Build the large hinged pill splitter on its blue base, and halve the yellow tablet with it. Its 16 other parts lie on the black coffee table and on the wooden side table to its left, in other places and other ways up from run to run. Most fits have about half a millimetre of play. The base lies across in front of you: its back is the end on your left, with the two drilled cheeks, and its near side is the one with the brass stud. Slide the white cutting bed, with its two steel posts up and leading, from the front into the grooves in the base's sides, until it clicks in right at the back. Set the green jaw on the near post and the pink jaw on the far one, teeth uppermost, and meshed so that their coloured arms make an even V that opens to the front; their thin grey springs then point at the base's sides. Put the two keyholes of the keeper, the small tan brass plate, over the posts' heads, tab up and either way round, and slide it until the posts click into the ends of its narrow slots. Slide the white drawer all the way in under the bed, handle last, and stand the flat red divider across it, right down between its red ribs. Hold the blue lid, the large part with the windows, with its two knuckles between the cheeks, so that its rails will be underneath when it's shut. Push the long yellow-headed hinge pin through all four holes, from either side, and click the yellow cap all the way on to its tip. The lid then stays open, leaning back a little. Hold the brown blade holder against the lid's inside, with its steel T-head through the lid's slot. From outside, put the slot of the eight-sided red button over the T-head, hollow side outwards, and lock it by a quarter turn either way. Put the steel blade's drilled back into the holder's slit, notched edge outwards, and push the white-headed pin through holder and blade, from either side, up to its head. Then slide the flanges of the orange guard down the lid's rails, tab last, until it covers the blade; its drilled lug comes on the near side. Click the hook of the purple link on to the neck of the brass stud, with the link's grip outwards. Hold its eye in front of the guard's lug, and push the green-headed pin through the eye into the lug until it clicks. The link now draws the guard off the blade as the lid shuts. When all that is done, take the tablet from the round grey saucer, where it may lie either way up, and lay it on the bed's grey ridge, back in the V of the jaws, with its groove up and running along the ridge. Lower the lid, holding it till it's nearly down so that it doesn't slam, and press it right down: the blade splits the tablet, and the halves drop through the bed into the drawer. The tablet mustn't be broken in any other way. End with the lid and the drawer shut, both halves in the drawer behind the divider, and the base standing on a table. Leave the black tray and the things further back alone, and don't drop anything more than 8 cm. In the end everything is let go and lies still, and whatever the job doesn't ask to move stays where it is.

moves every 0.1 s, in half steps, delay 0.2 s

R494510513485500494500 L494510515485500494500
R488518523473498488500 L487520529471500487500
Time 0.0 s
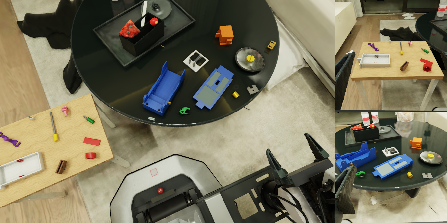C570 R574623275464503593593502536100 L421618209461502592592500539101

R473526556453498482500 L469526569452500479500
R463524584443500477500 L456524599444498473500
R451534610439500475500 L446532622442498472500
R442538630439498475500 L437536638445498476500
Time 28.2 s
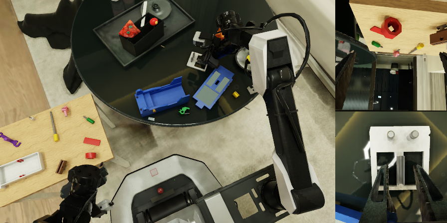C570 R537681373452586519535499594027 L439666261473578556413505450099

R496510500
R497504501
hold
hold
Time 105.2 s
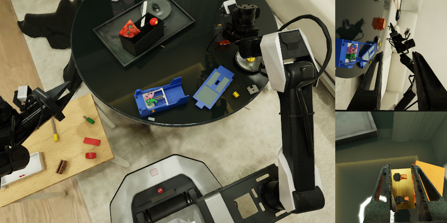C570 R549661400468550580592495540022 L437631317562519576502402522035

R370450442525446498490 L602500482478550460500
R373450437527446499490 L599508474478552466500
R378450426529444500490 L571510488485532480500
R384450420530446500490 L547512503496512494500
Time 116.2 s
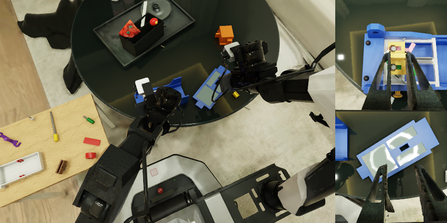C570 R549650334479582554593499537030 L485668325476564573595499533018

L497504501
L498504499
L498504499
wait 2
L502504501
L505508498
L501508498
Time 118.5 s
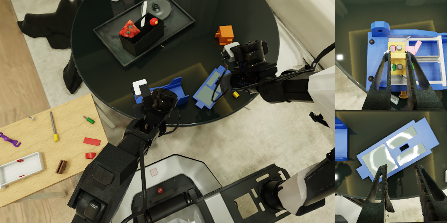C570 R550650334479582554593499537030 L483670324477565573595498531018

L496500500
hold
hold
hold
hold
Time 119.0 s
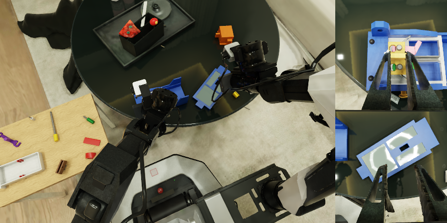C570 R550650334479582554593499537030 L483670324477565573595499531018

L504500500500500500514
L511500500500500500508
L515482491
L520466480
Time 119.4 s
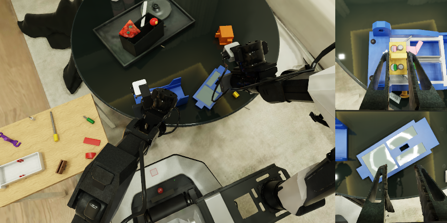C570 R550650334479582554593499537030 L482670324476565572595500532024

L522460470
L522454470504502495500
L524468485504504495500
L527484494504506495500
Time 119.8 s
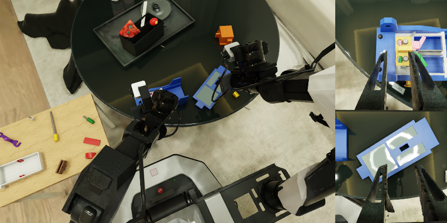C570 R550650334479582554593499537030 L481666320473565571594502533026

L524494500502504495500
L522496501502504495500
L523496502502504495500
L523494502504504495500
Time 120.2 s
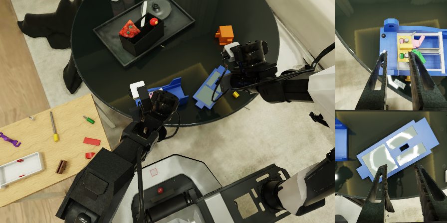C570 R550650334479582554593499537030 L482663318473565571594502534026

L518496499
L511500500
L504500500
hold
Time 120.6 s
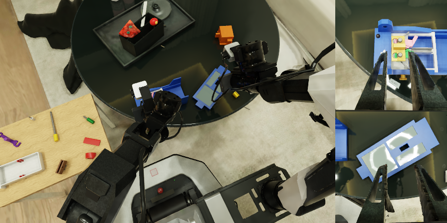C570 R550650334479582554593499537030 L484662318475564573595500532026

hold
R498506514492512503540 L474496489498500499500
R494512528483524508540 L449492477496498498500
R495526541474540510540 L408484457494494499500
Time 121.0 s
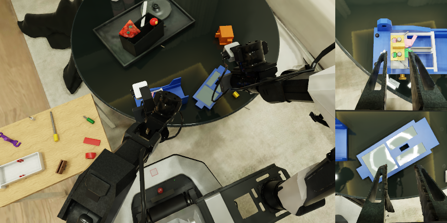C570 R550650334480582553594500535037 L484662318476565573595499532026

R499540548463552510538 L382474445495494498500
R502548545462558507525 L370474433493494497500
R505550544463560503510 L371478432491492496500
R508550532464560502500 L373480431491492496500
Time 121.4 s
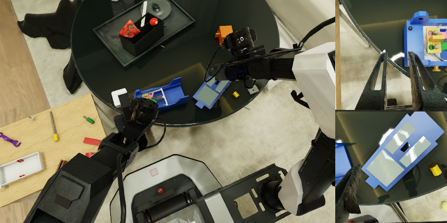C570 R549655341489591541599512501095 L468661309476568569594499533026

R509550528466560498500 L373480431493492497500
R513552519468558494500 L373478431495492498500
R513554515470556493500 L372478432493492497500
R509550509482532496500 L374480433493492497500
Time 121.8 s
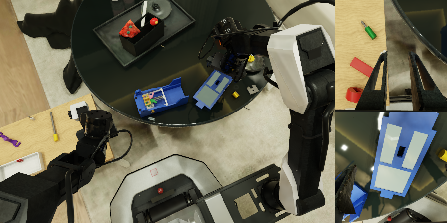C570 R551664347502598519589507455100 L444657296476573564593499536026

R504546506493508497500 L372478432495492498500
R502526501 L373480431492492499500
R500508500 L374480429492490499500
L373480431493490497500
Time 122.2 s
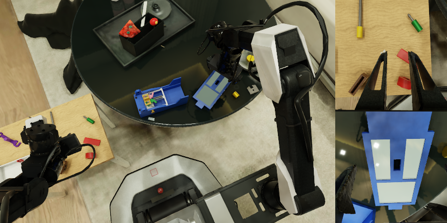C570 R553673348508599507578498438100 L420654283476577559592499538026

L372478432493490497500
L395480447496490498500
L419484460498492499500
L459490480
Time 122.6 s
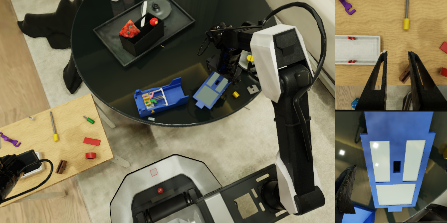C570 R553674347508599506578498438100 L397651270476581553591499542026

L484494493
L496496498
hold
hold
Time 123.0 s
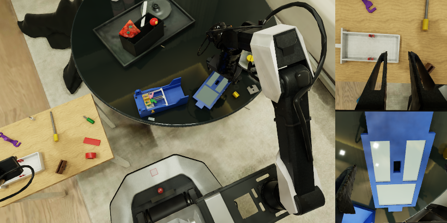C570 R553674348508599507578498438100 L389650267475582552590499544026

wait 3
R497514501501500503500
R497524501
R499528497
R499518497
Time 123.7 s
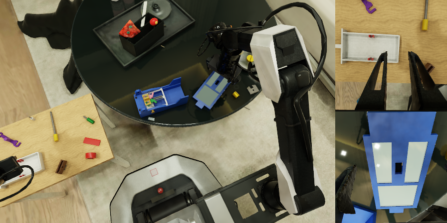C570 R553675348507599508578499438100 L390649267475581552590499544026

R499518497
R498518499499500502500
R499520497
R499520497
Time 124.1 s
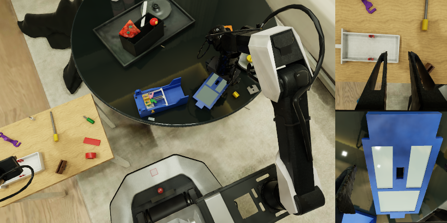C570 R553677348507599509578500437100 L390649267475581552590499544026

R499520497
R499518497
R499512497
R499506497
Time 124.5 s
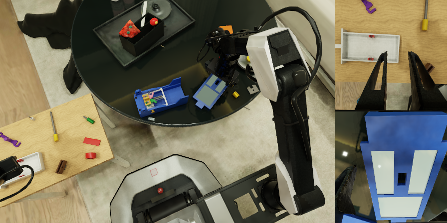C570 R553680348507599509578501437100 L390649267475581552590499544026

R498504499
R498504499
R498504499
hold
hold
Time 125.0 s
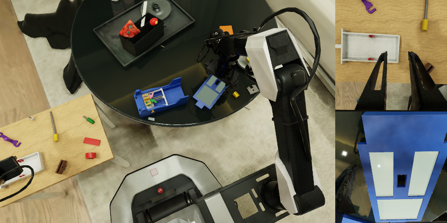C570 R553681348507599509578500437100 L390649267475581552590499544026

R500500500501500503471
R500500500501500503471
R501500498500500500483
R501500498500500500488
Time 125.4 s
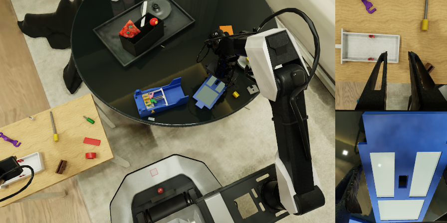C570 R552682348506599509578501437086 L390649267475581552590499544026

R500498500500500500487
R501500498500500500487
hold
hold
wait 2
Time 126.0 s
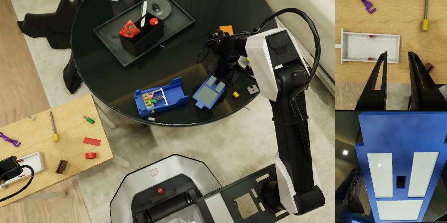C570 R553682348505599509578501437084 L390649267475581552590499544026

R499484502 L513478515503508503540
R498470504 L525456527503514508540
R500434509504496502490 L550420551509526515540
R504400515509490504490 L566400564513536521540
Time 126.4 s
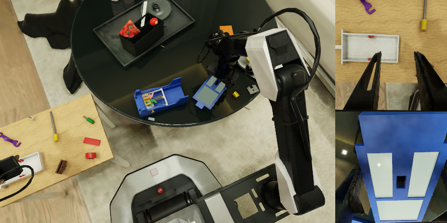C570 R553681347506600507578500437084 L391647268476581553591500541049

R487368525522488505490 L580392571516540523529
R470354533532486507490 L586398567515540520513
R441356539540486509490 L597408563515542520500
R421360544545490511490 L602414561517542521500
